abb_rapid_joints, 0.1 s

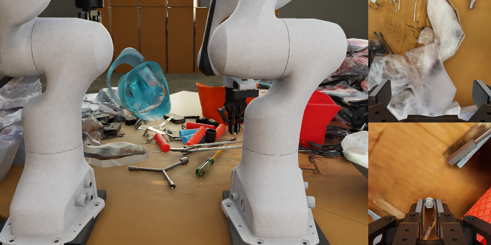R joints 8 27 -7 -129 8 156 110, 537 -221 23, 0 0 -100, -34 94 0, 11. L joints -1 -41 0 -153 0 113 45, 334 216 323, 2 1 -100, -100 2 -2, 85. Camera -678 -49 408, 96 1 -29, 1 -100 0
T_ROB_R: MoveAbsJ [7.5,27.3,-6.8,-128.9,7.6,156.0,109.8], vmax, fine, tool0;
T_ROB_R: g_MoveTo 11.3;
T_ROB_L: MoveAbsJ [-0.6,-41.3,-0.1,-153.5,0.4,113.3,45.1], vmax, fine, tool0;
T_ROB_L: g_MoveTo 84.9;

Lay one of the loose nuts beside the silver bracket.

T_ROB_R: MoveAbsJ [7.5,27.1,-6.8,-129.2,7.6,155.9,109.6], vmax, fine, tool0;
T_ROB_R: g_MoveTo 0.5;
